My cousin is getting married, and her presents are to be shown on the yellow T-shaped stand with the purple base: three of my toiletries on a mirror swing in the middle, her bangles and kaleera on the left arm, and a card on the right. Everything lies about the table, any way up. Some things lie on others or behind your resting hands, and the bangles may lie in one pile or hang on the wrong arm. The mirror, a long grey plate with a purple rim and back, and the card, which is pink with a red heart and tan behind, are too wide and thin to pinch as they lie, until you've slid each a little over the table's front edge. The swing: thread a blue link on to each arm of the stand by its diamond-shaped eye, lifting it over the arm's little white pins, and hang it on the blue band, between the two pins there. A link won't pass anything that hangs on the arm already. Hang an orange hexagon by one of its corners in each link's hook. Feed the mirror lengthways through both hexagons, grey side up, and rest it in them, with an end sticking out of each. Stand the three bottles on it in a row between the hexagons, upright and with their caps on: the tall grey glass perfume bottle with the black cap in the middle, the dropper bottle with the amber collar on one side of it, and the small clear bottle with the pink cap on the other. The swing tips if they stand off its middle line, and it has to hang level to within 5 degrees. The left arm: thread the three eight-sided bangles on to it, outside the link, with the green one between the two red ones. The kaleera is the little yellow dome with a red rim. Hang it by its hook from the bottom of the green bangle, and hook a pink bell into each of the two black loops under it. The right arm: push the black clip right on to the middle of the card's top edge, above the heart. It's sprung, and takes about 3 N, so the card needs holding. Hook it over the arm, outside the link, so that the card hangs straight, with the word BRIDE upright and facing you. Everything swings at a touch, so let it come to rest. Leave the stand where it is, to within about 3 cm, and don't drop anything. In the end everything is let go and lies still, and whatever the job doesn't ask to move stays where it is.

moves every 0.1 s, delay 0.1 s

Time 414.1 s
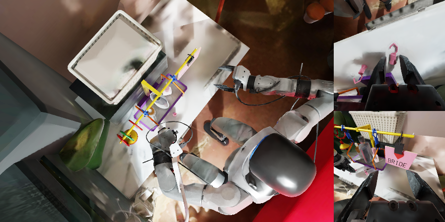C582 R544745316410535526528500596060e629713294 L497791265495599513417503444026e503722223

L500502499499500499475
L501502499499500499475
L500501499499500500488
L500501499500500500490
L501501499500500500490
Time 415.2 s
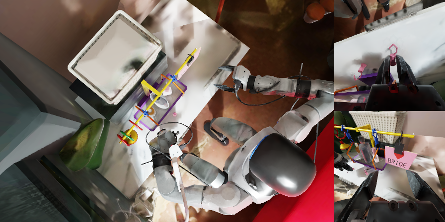C582 R544745316410535526528500596060e629713294 L497787263493599512417501444011e502721221

L510494500
L505499501
L503499500
L503499500
L503500500
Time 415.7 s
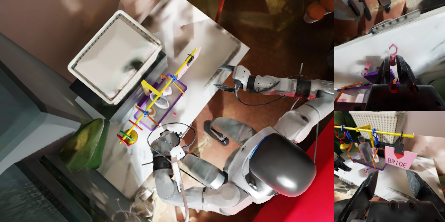C582 R544745316410535526528500596060e629713294 L500785262494599512417502445011e501720218

L502500500
L502500500
L502500500
hold
hold
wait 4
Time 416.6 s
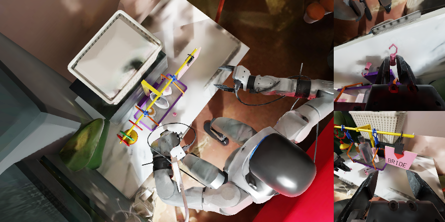C582 R544745316410535526528500596060e629713294 L500785262495599512417502444011e501720218

hold
L500498499504494497490
L499496498508487494490
L499495498511483492490
L500493501513483492490
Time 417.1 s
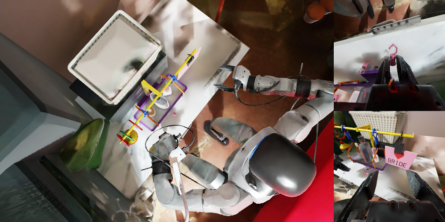C582 R544745316410535526528500596060e629713294 L499785261497599516424509436011e501720214

L500492502513483492490
L499492503513482492490
L499492503514482491490
L499492502514482491490
L498491502513483492490
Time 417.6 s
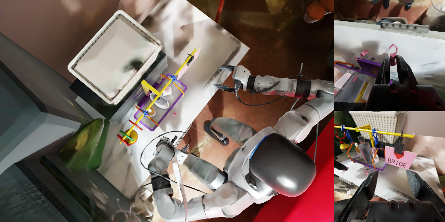C582 R544745316410535526528500596060e629713294 L499783259503594533447530421011e502721203

L498491502513482492490
L498491501513482492490
L498491501514482492490
L497491502514482492490
L496492502513482492490
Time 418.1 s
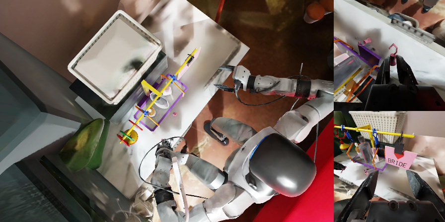C582 R544745316410535526528500596060e629713294 L498780258503586551475550417011e506720193

L496492501512482491490
L496492500512482491490
L496492500512482491490
L496493500512482491490
L495493500512482490490
